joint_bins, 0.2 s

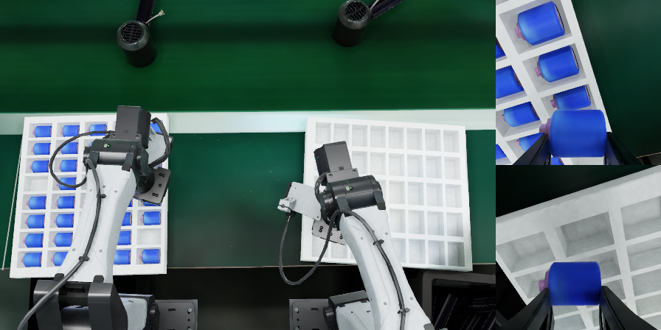R joints 10 73 52 -68 3 -61, 192 -174 107, 2 -5 -100, 95 -32 4, 33. L joints -3 86 63 -65 0 14, 255 188 107, 2 0 -100, -28 -96 -1, 36. Camera 49 -9 1060, 26 0 -97, -1 -100 0

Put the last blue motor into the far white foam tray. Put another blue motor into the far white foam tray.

155 136 133 127 127 172 58 151 132 132 127 128 143 63
